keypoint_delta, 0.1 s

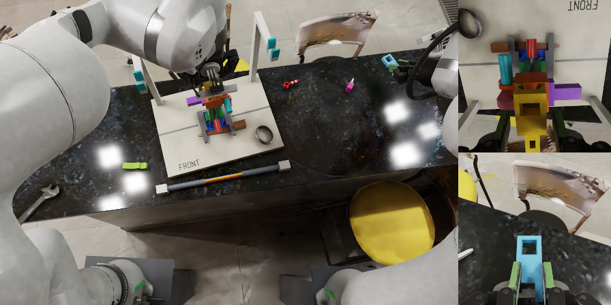R 495 837 558, -30 71 64, 89 -3 45, 21. L -55 682 411, 0 100 0, -96 0 -26, 43. Camera 917, -1 95 32, 100 1 0

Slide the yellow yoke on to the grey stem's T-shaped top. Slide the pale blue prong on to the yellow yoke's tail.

R472450502520504507479501491 L499473502500501500500501500
